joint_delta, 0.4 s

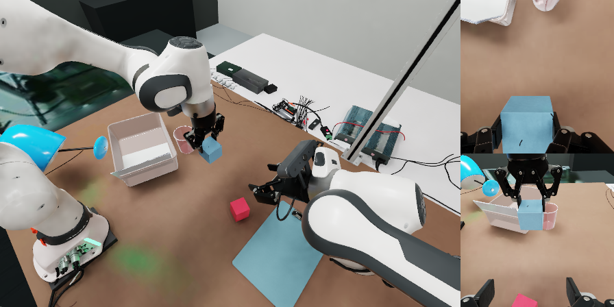R joints 7 49 55 -95 14 165 -67, 459 169 253, -3 82 -57, 100 4 0, 88. L joints 3 -13 -23 -141 -7 132 -100, 446 376 238, 2 0 -100, 100 -7 2, 57. Camera 155 -2 772, 46 43 -77, 69 -72 0

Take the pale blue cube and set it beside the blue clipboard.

R500500500500500500500499 L482564442582523470359459
